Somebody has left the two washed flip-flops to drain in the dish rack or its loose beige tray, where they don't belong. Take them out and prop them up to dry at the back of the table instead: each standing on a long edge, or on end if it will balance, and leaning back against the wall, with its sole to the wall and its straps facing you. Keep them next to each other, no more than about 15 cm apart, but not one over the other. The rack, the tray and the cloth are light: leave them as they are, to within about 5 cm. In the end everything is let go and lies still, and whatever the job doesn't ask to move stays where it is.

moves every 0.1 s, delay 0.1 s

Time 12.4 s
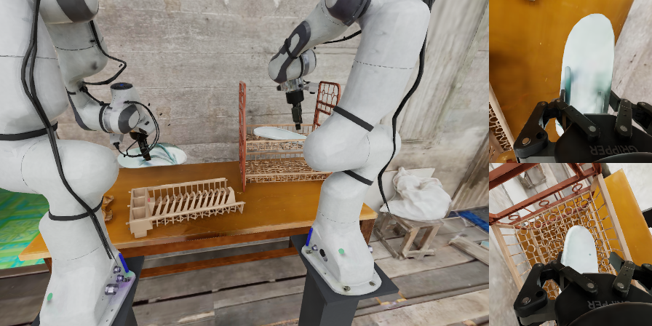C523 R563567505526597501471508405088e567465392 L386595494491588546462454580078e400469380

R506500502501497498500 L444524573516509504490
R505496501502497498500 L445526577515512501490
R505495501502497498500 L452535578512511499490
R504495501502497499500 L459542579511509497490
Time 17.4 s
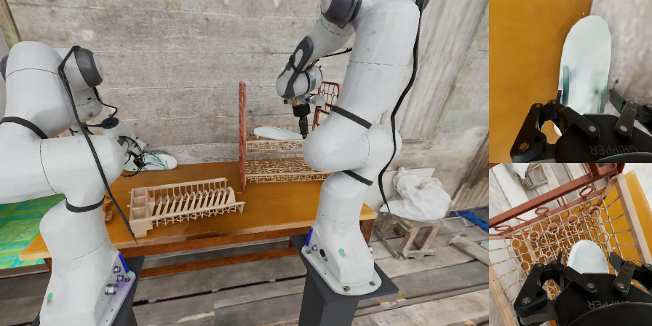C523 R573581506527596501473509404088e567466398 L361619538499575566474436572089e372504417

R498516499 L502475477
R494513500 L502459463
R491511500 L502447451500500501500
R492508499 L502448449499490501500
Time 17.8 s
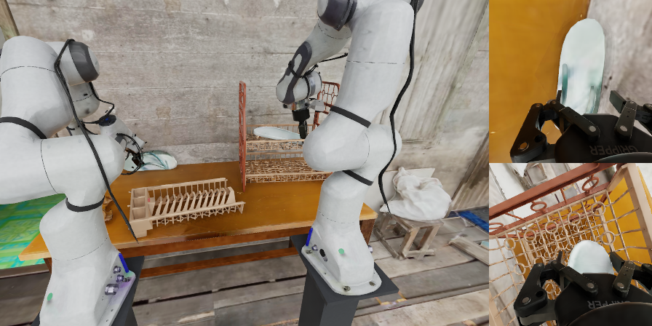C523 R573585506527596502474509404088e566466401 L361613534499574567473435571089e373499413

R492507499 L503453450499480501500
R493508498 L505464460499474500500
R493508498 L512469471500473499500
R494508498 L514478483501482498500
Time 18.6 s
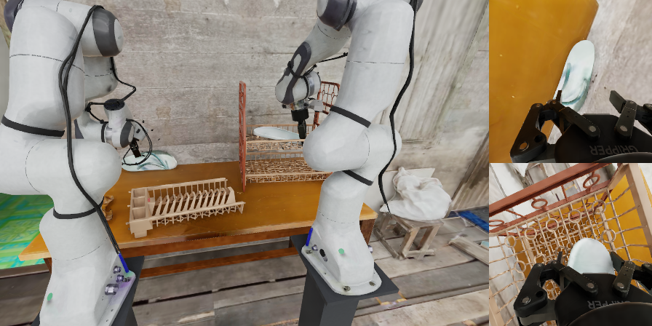C523 R572585507528596502474510404088e566466401 L363598518480575563455436562089e398481403

R495508497 L496497502
R495508497 L501497503
R495508497 L503497504
R495508497 L503497504
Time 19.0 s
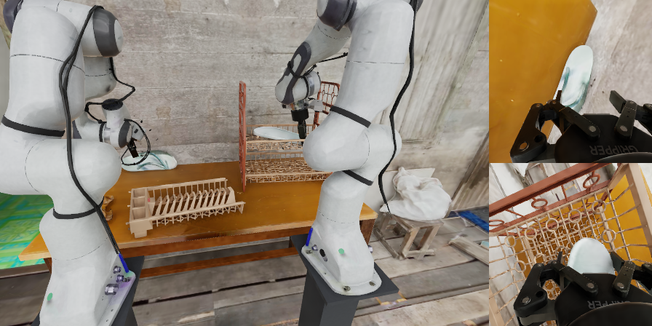C523 R572585507528596502474510404088e566466401 L360598518479575563455436562089e398481403

R495508497 L502498503
R496508497 L499498503
R496508497 L498498502
R496508497 L498499501
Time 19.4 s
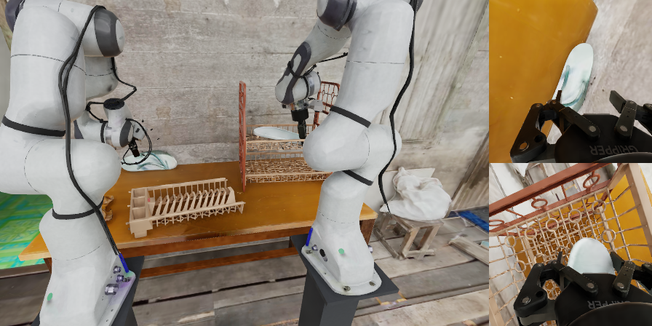C523 R572585507528596502474510404088e566466401 L361597518479575563454436561089e399481403

R496508497
R496508497
R496508497
R496508497500500500460
R496508497500500500460
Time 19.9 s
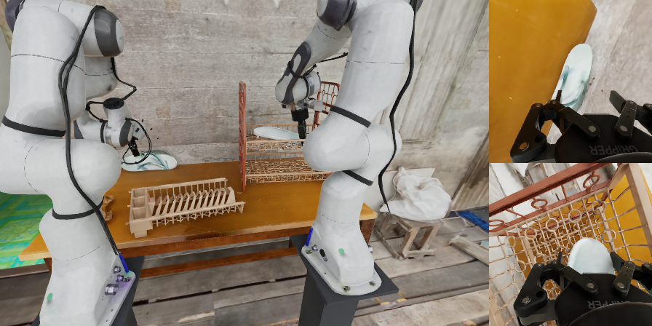C523 R572585507528596502474510404088e566466401 L361597519479575563454436561089e399481403

R496508497500500500460
R497510495500500500460
R498510493500500500460
R498510493500500500460
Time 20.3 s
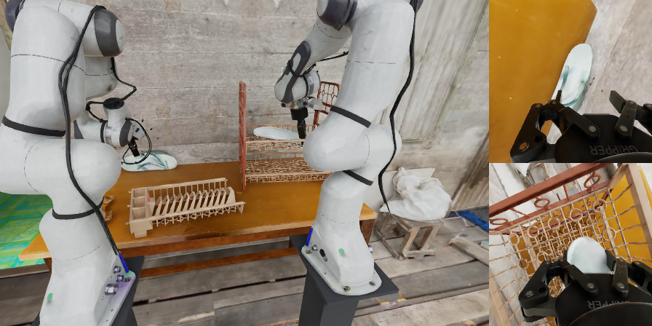C523 R571584508528596503475510404071e566466401 L361597519479575563454436561089e399481403

R498510493500500500460
R498510493
R498510493
R498510493
R498510493
R498504494
R498498494
R497491495
R497483496
R497467500
R497451503
R496435508
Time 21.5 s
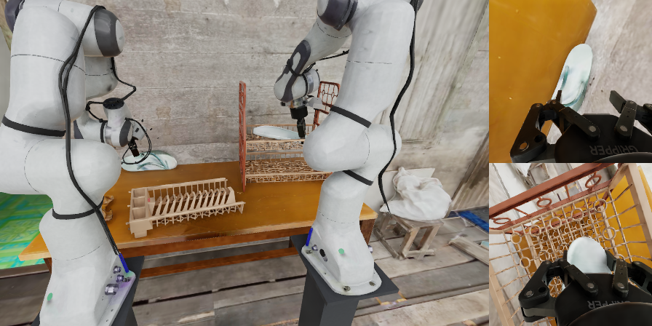C523 R571581509528596503475511404071e566466400 L361597518479575563454436561089e399481403

R494425512
R494442507
R494463501498499503490
R494483494497499504490
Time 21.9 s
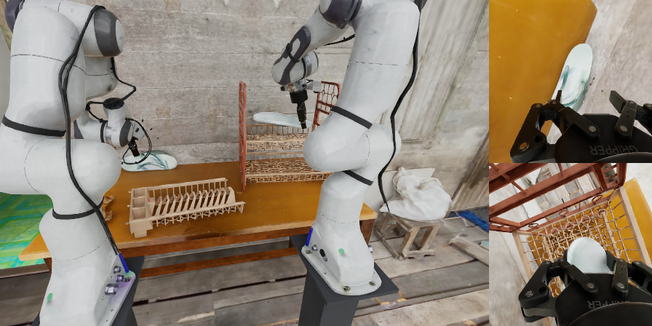C523 R571564514531595505474513404071e566466398 L361597519479575563454436561089e399481403

R494493491497499504490
R494495490497499504490
R494495491497499504490
R495494492498499503490
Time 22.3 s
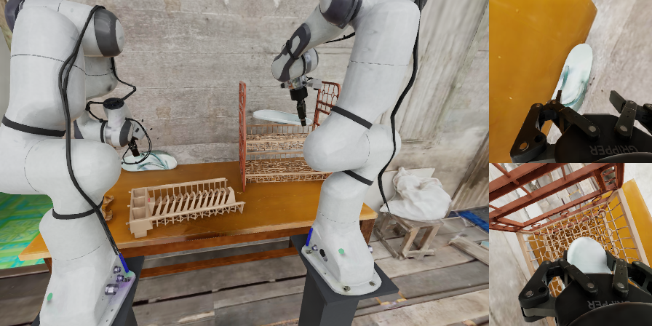C523 R570563514530595504474512404071e566466397 L361597519479575563454436561089e399481403

R497493495
R499494497
R500496498
R501499499
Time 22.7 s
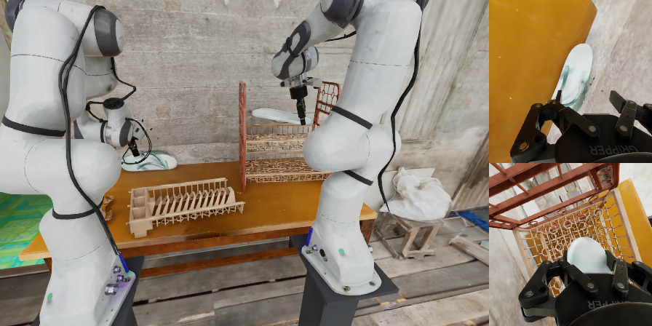C523 R569561512528596503474510404071e567465396 L361597519479575563454436561089e399481403

hold
R501502500
R501503500
R502491482502497492490 L505486497496496494500
R503480464505494484490 L509473493492492489500
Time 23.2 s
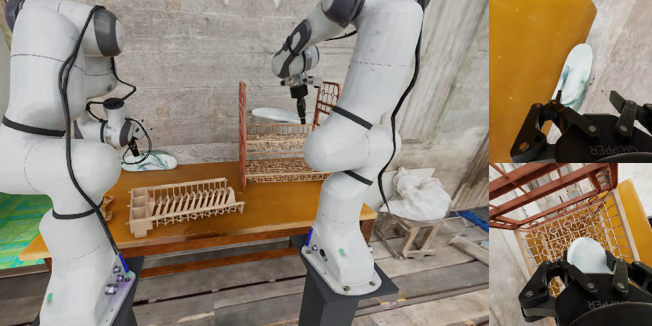C523 R569561512528596503474510404071e567465394 L361597518479575563453436561089e398480402

R504468446508490475490 L515454490487488483500
R503459433512488470490 L519437488484486480500
R500456427514486469490 L523429486483486479500
R498456427515484468490 L527429484482487479500
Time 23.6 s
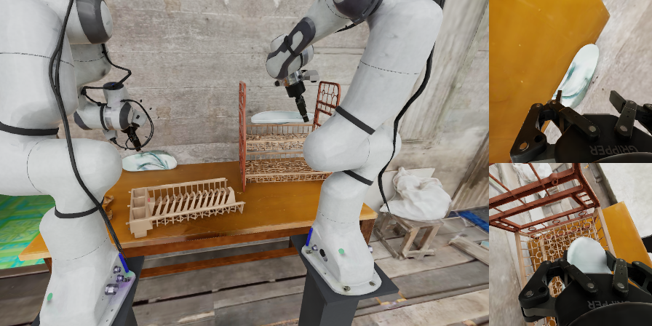C523 R569553499547588509487517402071e569465382 L365588516485586549439453564089e397475393

R490458431516482468490 L532437485481491480500
R482460436516481469490 L536444488480495480500
R466464448515479473490 L540450490480499481500
R453468460513478476490 L542454492480501482500
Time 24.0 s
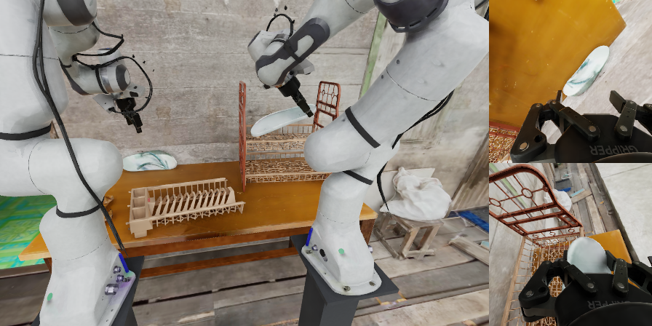C523 R563541477568568527511527404071e573470358 L373569508499596528428480567089e399469380

R441476476513479482490 L544457490480502482500
R433484488512480487490 L546458489480502481500
R428497497515482493490 L547463487480501481500
R425508502517484498490 L548468487480500481500
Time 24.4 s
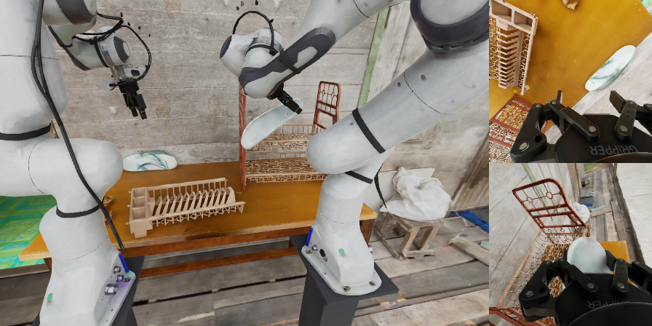C523 R545536466571553547535532412071e576474349 L385555500515599505429507570089e399469380

R422520506521485504490 L547480486479500481500
R419529510523486508490 L547488484478500481500
R421538512526487512490 L545498483478501482500
R423544512527488515490 L543504482478502483500
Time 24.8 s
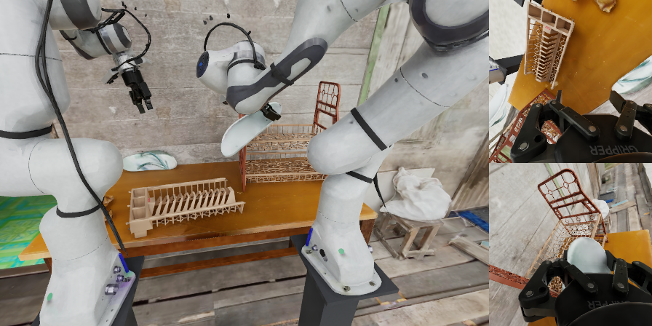C523 R525541464562544565544549425071e572472352 L398548491531594483434534567089e399471385

R424548511528488518490 L542509481477503483500
R425550510528488521490 L542511480477503483500
R423550508527486524490 L541513480477504483500
R419549505525485527490 L541515479477504484500
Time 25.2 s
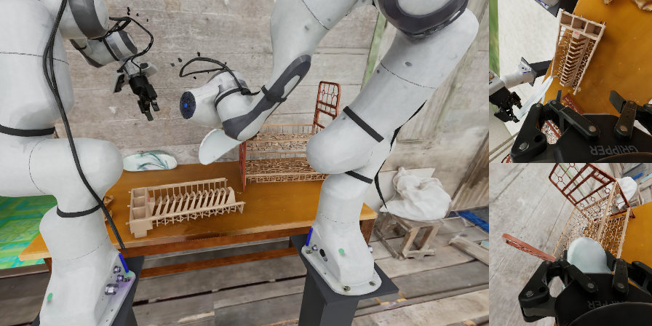C523 R506553465549530582541575448071e561469362 L409551481542581460444558559089e398474392

R414546501523482531490 L541516478477504484500
R411543498522482533490 L542517476477504484500
R410541494520480535490 L542518475478504485500
R411542491518478536490 L543518473478504485500
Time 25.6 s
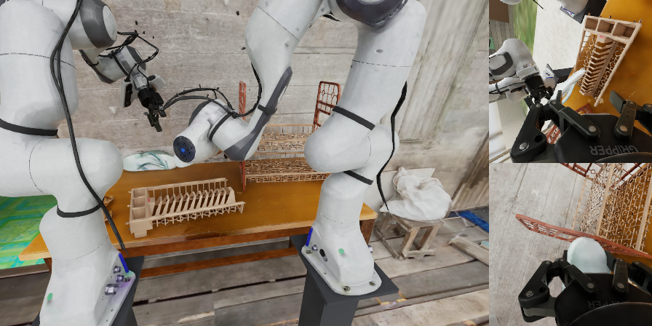C523 R485563464527514595524595479071e548467381 L419557470549563440457578546089e397479400

R419540488513479533490 L539517475482502488500
R429536486511480530490 L535515476486501490500
R450526490507486521490 L525508485491499493500
R467515493504491513490 L517501492495498496500
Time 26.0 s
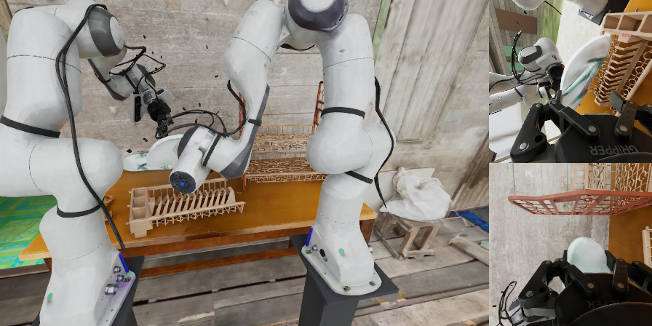C523 R466572461507503600498600497071e534474407 L428563462551546428468588534089e397483406

R478506496502494508490 L511496498498497497500
R482500498502495506490 L509495501499497498500
R485498498502495505490 L509495501499497498500
R486499498502494504490 L509495501499497498500
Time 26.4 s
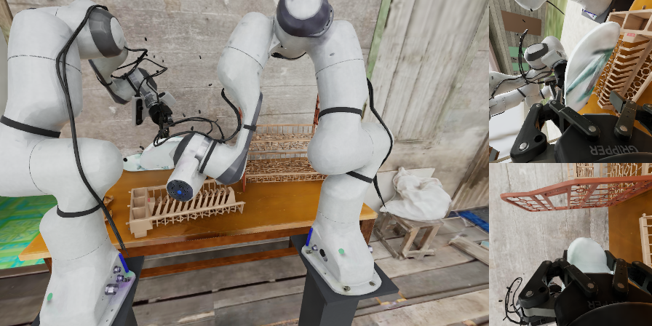C523 R462575461504503600492600498071e530478411 L430564461552544427469590532089e397483406

R489501498501495503490 L507496500
R493503498501497502490 L505497500
R497504499 L503499499
R499504500 L502499499
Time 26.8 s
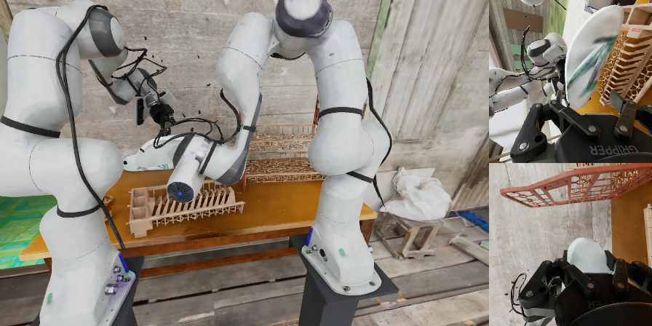C523 R459574460500500600489599500071e529478411 L432563461554543428470590531089e397483406

R500504500
R501503501
R501502500
hold
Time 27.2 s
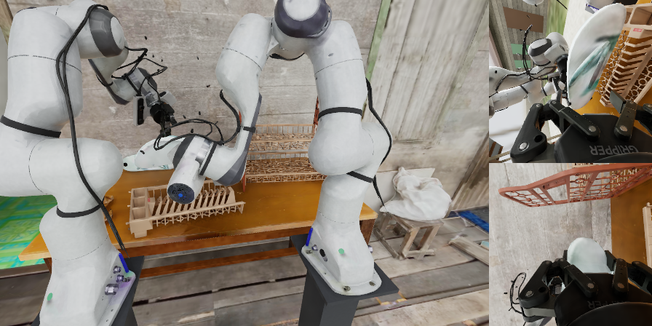C523 R459575460500501600488599499071e528478411 L432563461554543428469590530089e398483406

hold
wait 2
L510510487499501500500
L520518475498502499500
L525522468
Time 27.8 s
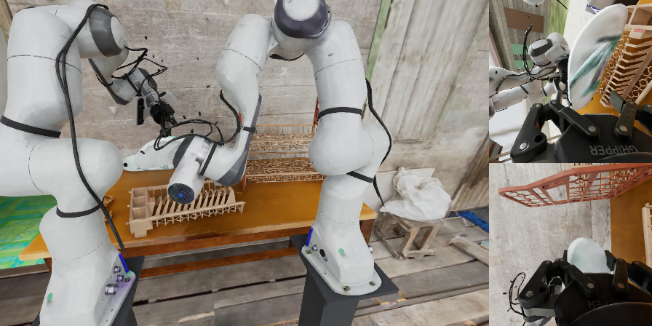C523 R459575460500501600489599499071e528478411 L433563460554542427469591529089e398483405

L527522466
L522517471
L516512476503501499500
L508506485504501499500
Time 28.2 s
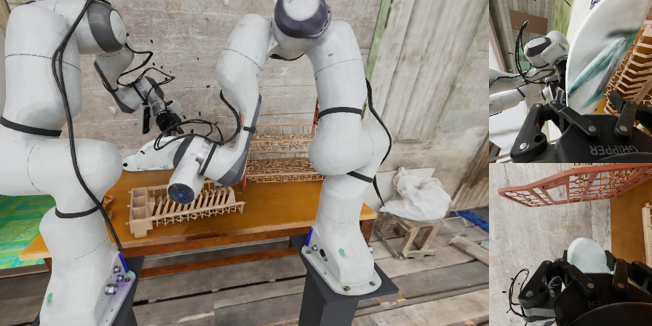C523 R459575460500501600489599499071e528478411 L440569451553539425469591526089e401480403

L504503492504501498500
L501501498504501498500
L501501500503501498500
L501502502503501498460
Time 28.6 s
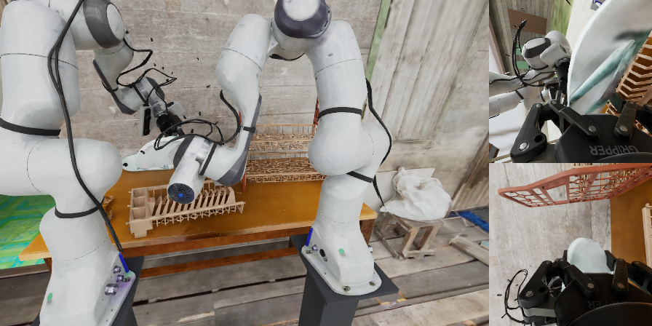C523 R459575460500501600489599499071e528478411 L442570448553540425468591527089e401478400

L501503502503501498460
L501502501502501498460
L501499498500501498460
L501499498500501498460
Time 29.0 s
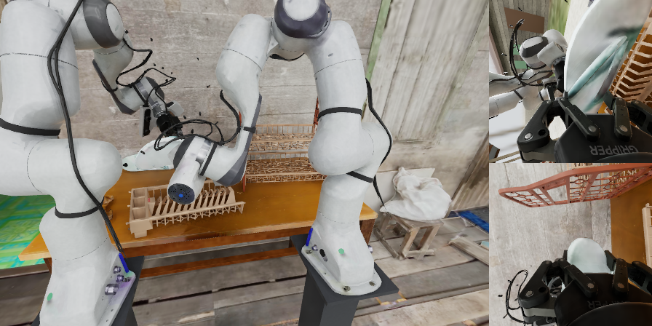C523 R459575460500500600488599499071e528478411 L442571449553542426469591529067e401478400

L501499498500501498460
L501499498500501499460
L501499498
L501499498
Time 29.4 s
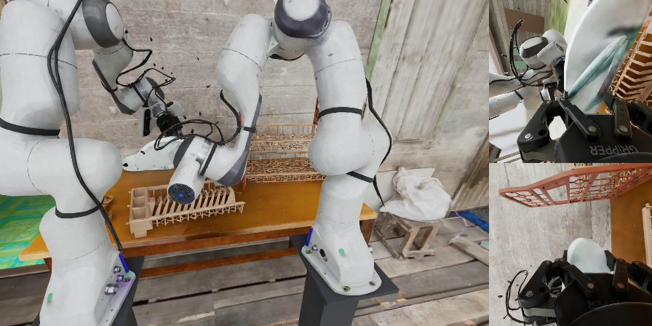C523 R459575460500501600488599499071e528478411 L442571448554542426470591529067e401478400

L501499498
L501499498
L501499498
L501499498
L500499498
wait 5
R499500501499500500517
R499500501499500500517
R499500501499500500517
